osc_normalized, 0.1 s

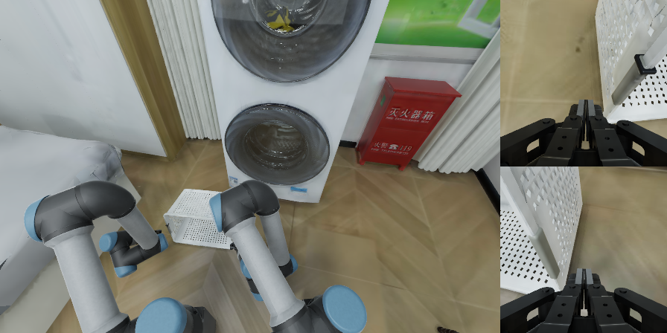R 382 47 139, 70 16 -70, 7 -99 -15, 1. L 467 494 131, 51 -36 -78, -33 -92 21, 1. Camera -110 -4 1231, 68 -2 -73, -6 -100 -3

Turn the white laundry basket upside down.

[0.115, -0.009, -0.010, 0.096, 0.098, 0.092, 1.00, 0.114, -0.039, -0.009, -0.034, 0.154, -0.057, 1.00]
